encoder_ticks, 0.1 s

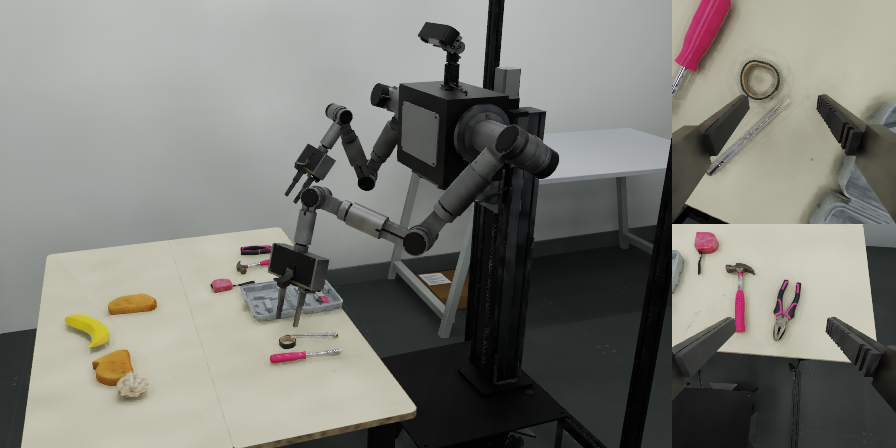R joints 107 -64 -70 -136 38 118 5, 340 -398 183, 61 4 -79, 6 -100 0, 75. L joints -122 -111 128 -70 11 101 -67, 525 177 56, 26 14 -96, 45 -89 0, 57. Camera 939 1679 872, -32 -88 -34, -94 34 0
3266,1320,1253,499,2479,3394,2109,75,665,791,3504,1250,2176,3195,1291,57

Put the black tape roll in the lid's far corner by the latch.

3266,1320,1253,499,2479,3394,2109,76,667,815,3473,1221,2192,3205,1294,57
